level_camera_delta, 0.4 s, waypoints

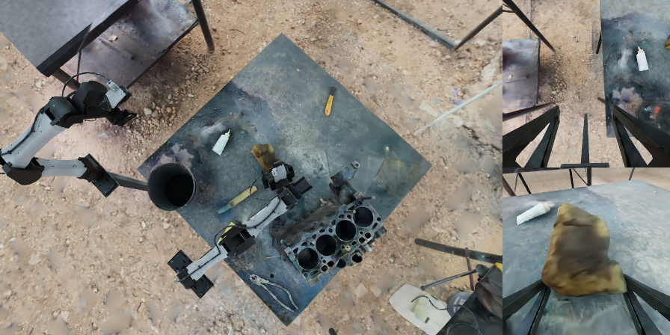R 96 1213 193, -35 54 76, 91 -1 42, 98. L -477 986 391, 37 85 38, 71 0 -70, 74. Camera 1249, 0 99 16, 100 0 0

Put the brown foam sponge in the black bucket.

R491504516498501500501 L500500500500500500499
